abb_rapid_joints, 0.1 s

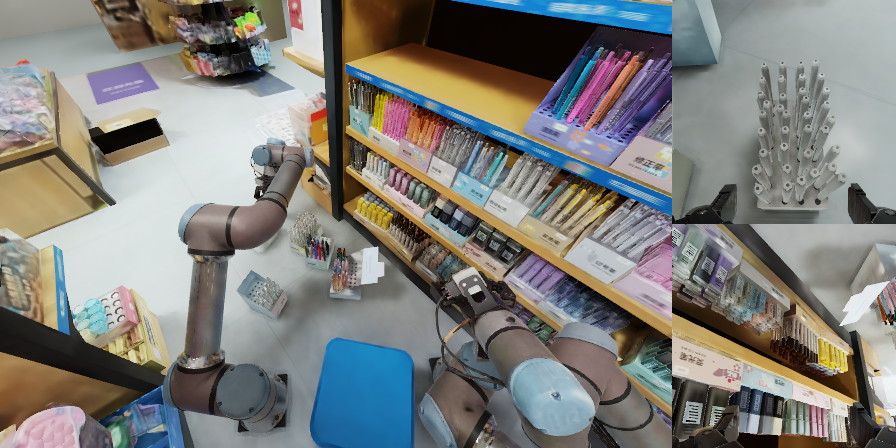R joints 127 -164 136 -113 -128 24, 150 -230 423, 86 -12 -50, 11 99 -5, 88. L joints 77 -40 46 -67 -80 18, 698 324 128, -43 27 -86, 55 84 -1, 87. Camera -129 68 966, 65 -4 -76, -9 -100 -3
T_ROB_R: MoveAbsJ [127.1,-163.8,136.0,-112.8,-127.9,24.5], vmax, fine, tool0;
T_ROB_R: g_MoveTo 87.6;
T_ROB_L: MoveAbsJ [76.6,-39.9,46.2,-67.0,-80.2,18.1], vmax, fine, tool0;
T_ROB_L: g_MoveTo 87.5;

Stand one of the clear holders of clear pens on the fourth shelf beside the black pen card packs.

T_ROB_L: MoveAbsJ [76.8,-41.6,49.4,-68.6,-80.0,18.3], vmax, fine, tool0;
